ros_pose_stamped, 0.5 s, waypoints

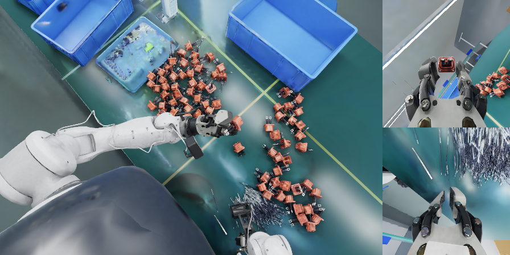R 239 -256 68, -4 7 -100, 85 -52 -7, 11. L 431 50 300, 55 -65 53, -1 -64 -77, 42. Camera 203 -10 1034, 17 19 -97, 74 -68 0
right_pose: {position: {x: 0.2393, y: -0.2560, z: 0.0677}, orientation: {x: -0.871, y: -0.490, z: 0.000, w: 0.041}}
right_gripper: {position: 0.0109}
left_pose: {position: {x: 0.4312, y: 0.0504, z: 0.3004}, orientation: {x: -0.260, y: 0.411, z: -0.866, w: 0.117}}
left_gripper: {position: 0.0420}

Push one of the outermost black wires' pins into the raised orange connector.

right_pose: {position: {x: 0.2246, y: -0.2831, z: 0.0326}, orientation: {x: -0.850, y: -0.527, z: -0.002, w: 0.000}}
right_gripper: {position: 0.0120}
left_pose: {position: {x: 0.4312, y: 0.0503, z: 0.3005}, orientation: {x: -0.260, y: 0.411, z: -0.866, w: 0.117}}
left_gripper: {position: 0.0000}
